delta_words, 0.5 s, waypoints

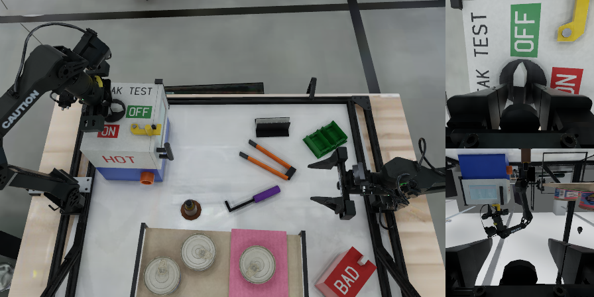R 224 828 304, -100 -2 3, -3 -2 -100, 80. L -307 786 503, 15 97 20, -1 20 -98, 29. Camera 1034, -1 90 43, 100 1 0

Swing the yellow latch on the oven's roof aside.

R right 0 L right 26 up 51 near 17 tipaway 9 cw 2 tipright 6 close 1
